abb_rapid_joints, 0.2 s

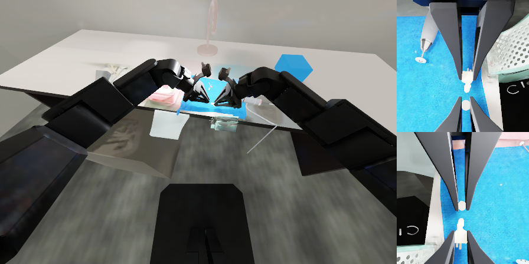R joints -47 33 50 -90 -63 39 57, 559 -54 35, 12 71 -69, 99 -17 -1, 13. L joints 57 -23 -59 74 65 -55 -52, 567 -10 42, -9 -75 -66, -99 11 1, 8. Torso joints 120. Base. Camera 219 25 376, 50 0 -86, 0 -100 0
T_ROB_R: MoveAbsJ [-47.0,32.9,50.0,-89.5,-63.4,38.8,57.5], vmax, fine, tool0;
T_ROB_R: g_MoveTo 12.9;
T_ROB_L: MoveAbsJ [57.0,-23.1,-59.1,73.7,65.5,-55.4,-51.5], vmax, fine, tool0;
T_ROB_L: g_MoveTo 8.0;
Set_torso [120.0];
Set_base [0.0,0.0,0.0];

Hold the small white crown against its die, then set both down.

T_ROB_R: MoveAbsJ [-47.0,32.8,50.0,-89.3,-63.4,39.0,57.3], vmax, fine, tool0;
T_ROB_R: g_MoveTo 8.2;
T_ROB_L: MoveAbsJ [57.0,-23.1,-59.0,73.7,65.4,-55.4,-51.5], vmax, fine, tool0;
T_ROB_L: g_MoveTo 4.0;
Set_base [-0.2,0.2,0.0];
